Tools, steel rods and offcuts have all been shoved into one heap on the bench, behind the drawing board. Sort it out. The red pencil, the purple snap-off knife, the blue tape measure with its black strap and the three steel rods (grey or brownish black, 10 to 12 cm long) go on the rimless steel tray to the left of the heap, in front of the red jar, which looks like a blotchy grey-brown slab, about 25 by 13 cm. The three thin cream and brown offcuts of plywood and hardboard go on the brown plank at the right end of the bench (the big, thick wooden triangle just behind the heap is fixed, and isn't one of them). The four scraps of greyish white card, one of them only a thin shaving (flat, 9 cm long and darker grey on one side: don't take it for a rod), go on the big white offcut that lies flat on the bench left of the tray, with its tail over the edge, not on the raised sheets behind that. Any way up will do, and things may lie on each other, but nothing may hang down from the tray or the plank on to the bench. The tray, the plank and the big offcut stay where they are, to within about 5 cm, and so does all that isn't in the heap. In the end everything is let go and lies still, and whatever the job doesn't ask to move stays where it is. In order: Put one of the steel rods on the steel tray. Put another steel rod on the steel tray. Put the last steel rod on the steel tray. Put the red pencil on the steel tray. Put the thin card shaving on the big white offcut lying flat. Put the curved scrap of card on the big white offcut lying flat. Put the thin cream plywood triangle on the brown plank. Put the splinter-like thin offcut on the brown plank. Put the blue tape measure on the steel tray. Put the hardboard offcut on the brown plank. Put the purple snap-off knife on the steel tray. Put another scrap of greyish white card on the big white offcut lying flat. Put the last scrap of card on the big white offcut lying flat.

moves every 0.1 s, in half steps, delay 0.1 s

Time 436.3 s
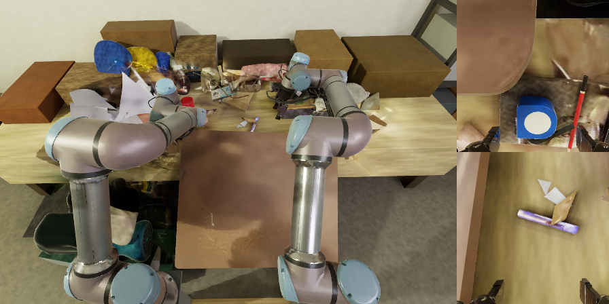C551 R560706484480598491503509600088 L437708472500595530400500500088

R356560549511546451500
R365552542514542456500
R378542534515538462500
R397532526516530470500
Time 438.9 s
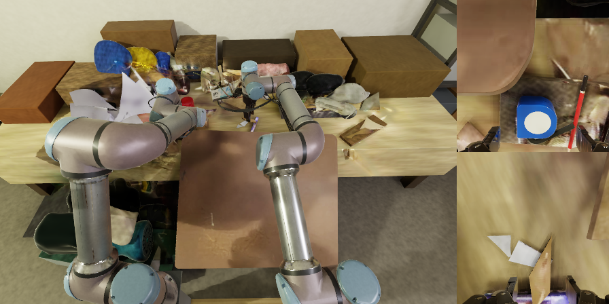C551 R530718493507600499537499593060 L437708472500595530400500500088

R496530499495506505500
R500530500
R502526500
R502522500
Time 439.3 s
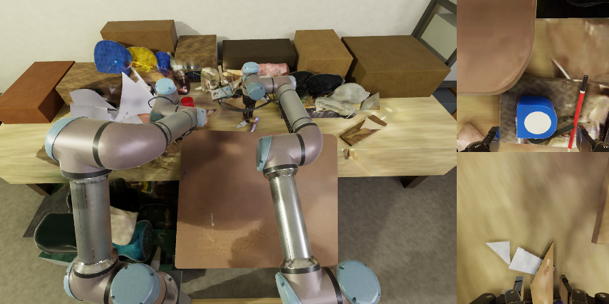C551 R529722494503600495540503592046 L437708472500595530400500500088

R502520498
R502514498
R502510498
R502506498
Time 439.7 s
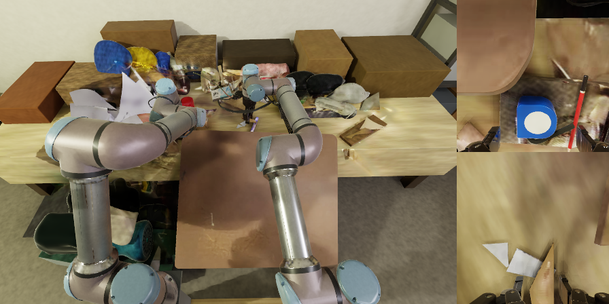C551 R529724494503600495540503591045 L437708472500595530400500500088

R502504498500500502460
R502502500500500502460
R502500500500500502460
R502496500
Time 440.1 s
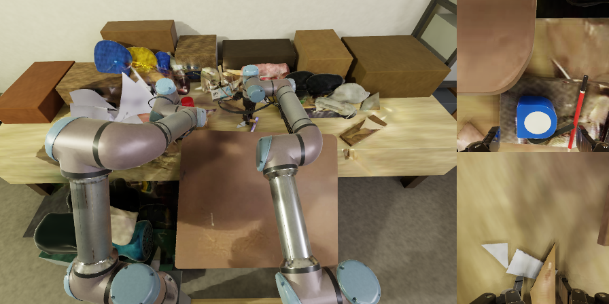C551 R529725493503600495541504591039 L437708472500595530400500500088

R502496500500500500468
R502496500500500500471
R502496500500500500471
R502496500500500500471
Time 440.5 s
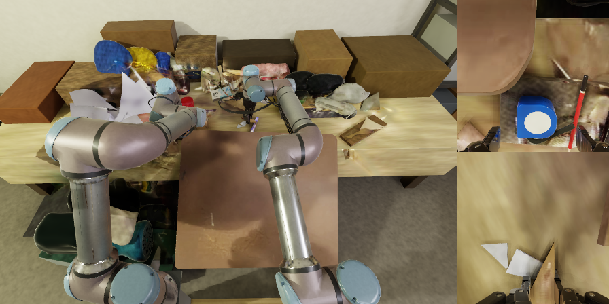C551 R529725493503600495541504591029 L437708472500595530400500500088

R502496500
R502496500
R502496500
R502496500
R502484500
R502472502
R500460502
R500452502
R500454500
R500452500
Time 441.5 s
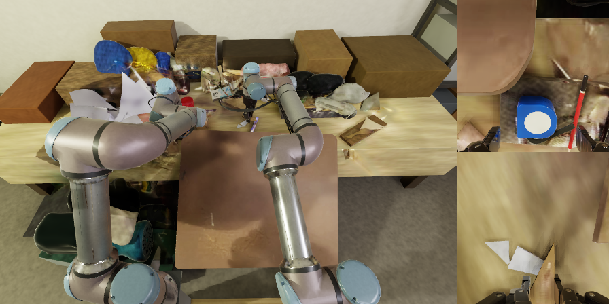C551 R529722494503600494541504591029 L437708472500595530400500500088

R500452500
R500450500
R500448500
R500452500
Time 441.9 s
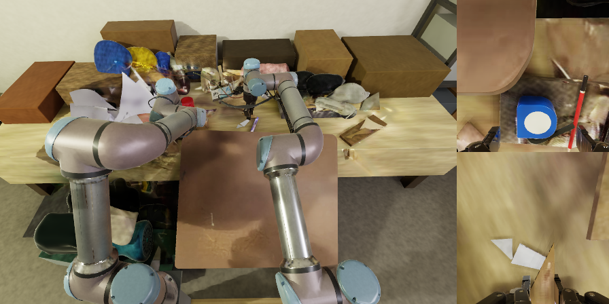C551 R529716493503600495541504591029 L437708472500595530400500500088

R500464500
R498478500
R498490500
R498500500
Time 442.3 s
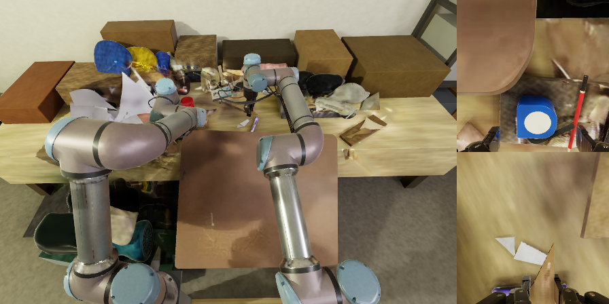C551 R529711494502600495541504591029 L437708472500595530400500500088

hold
R498504500
R498504500
R498504500
R498504500
R498504500
R498504500
R498504500
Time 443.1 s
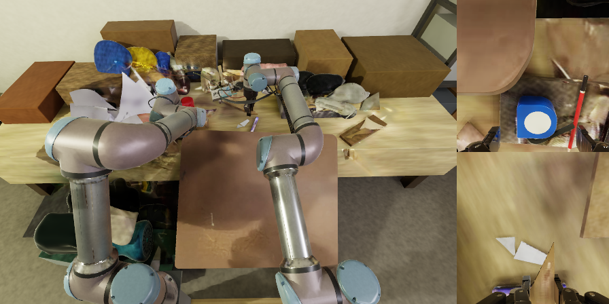C551 R529711494502600495541504591029 L437708472500595530400500500088

R500504500
R500504500
R532490504502506500490
R617454516504524501490
R743402521506550503490
R729402519508548503490
R684422513506538503490
R765392494508556503490
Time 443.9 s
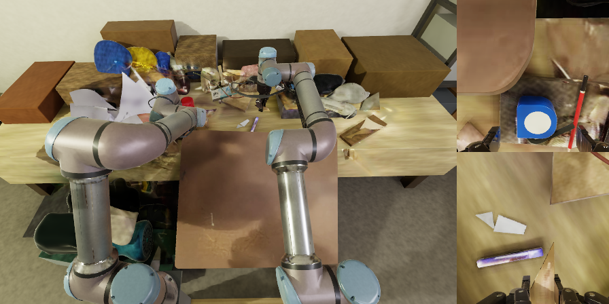C551 R549703496501600496553503585029 L437708472500595530400500500088

R711414491506544503490
R831368459509572505490
R768392460508558503490
R705416464506546503490
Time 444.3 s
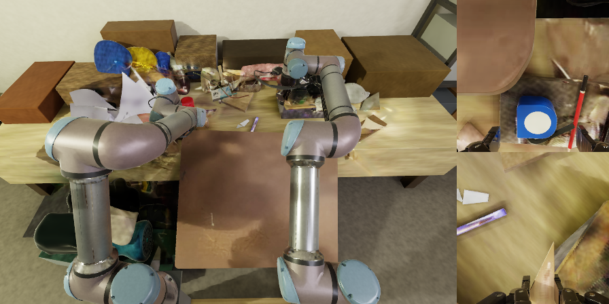C551 R578692495499600499570501572029 L437708472500595530400500500088

R777390423508564503490
R715414435508550503490
R801380382510572503490
R736406399508558503490
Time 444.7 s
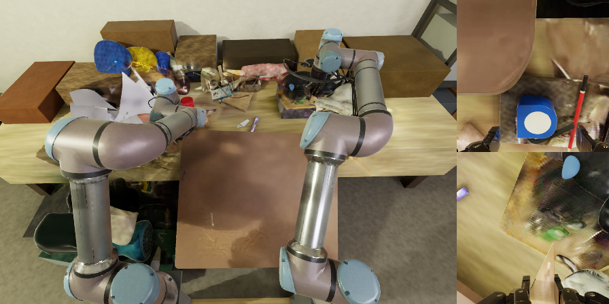C551 R608680488498600502585501553030 L437708472500595530400500500088

R675430419506544501490
R703418387508552501490
R713414364508558501490
R680428383508548501490
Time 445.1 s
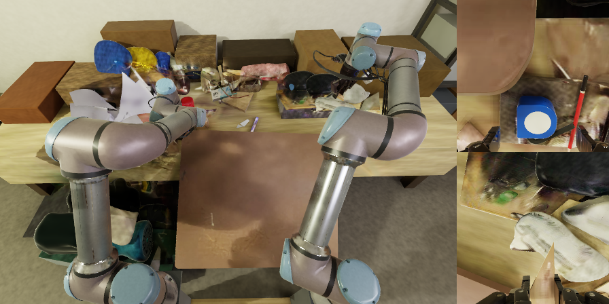C551 R635670476498600505594500533030 L437708472500595530400500500088

R650438393506542501490
R595460428504528501490
R557476455504518501490
R530486474502510500490
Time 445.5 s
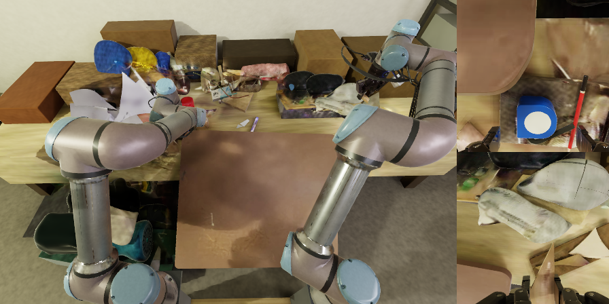C551 R654662464499600508599500515030 L437708472500595530400500500088

R514492488
R505494493
R503496496
hold
